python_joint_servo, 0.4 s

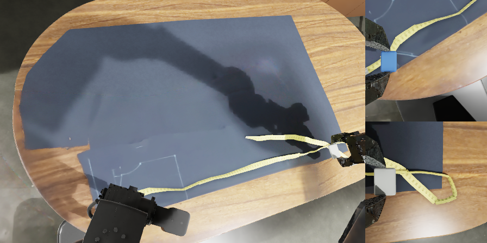R joints -88 -26 -146 -75 120 22 15, 271 -635 61, 8 -24 -97, -98 -19 -4, 49. L joints -6 43 -74 -127 -59 53 -72, 142 89 56, -5 -13 -99, -93 38 -1, 37. Camera 146 195 848, 27 -32 -91, -10 -95 31
right.servo_j([-1.544, -0.458, -2.546, -1.307, 2.102, 0.376, 0.265])
right.gripper.move(0.049)
left.servo_j([-0.107, 0.751, -1.295, -2.222, -1.029, 0.931, -1.249])
left.gripper.move(0.037)

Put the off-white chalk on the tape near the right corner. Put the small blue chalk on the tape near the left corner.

right.servo_j([-1.344, -0.602, -2.542, -0.847, 2.182, 0.513, 0.207])
right.gripper.move(0.038)
left.servo_j([0.049, 0.805, -1.109, -2.281, -0.897, 1.054, -1.111])
left.gripper.move(0.026)
